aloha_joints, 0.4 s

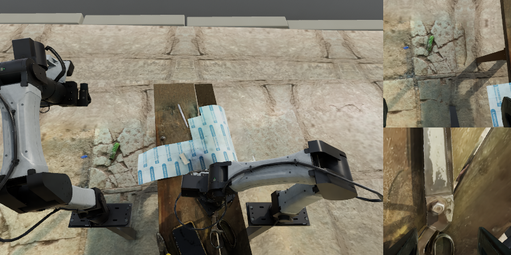R joints 85 84 52 -59 0 51, 21 -84 65, 0 -2 -100, 55 -83 2, 52. L joints 13 78 98 -83 5 10, 280 359 302, 45 1 -89, 3 -100 0, 98. Camera -180 -7 873, 53 0 -85, -1 -100 0
[0.229, 1.363, 1.705, -1.453, 0.090, 0.182, 1.00, 1.484, 1.471, 0.912, -1.038, 0.005, 0.895, 0.53]

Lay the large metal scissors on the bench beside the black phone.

[0.229, 1.363, 1.705, -1.453, 0.090, 0.182, 1.00, 1.465, 1.472, 0.921, -1.030, -0.003, 0.871, 0.54]
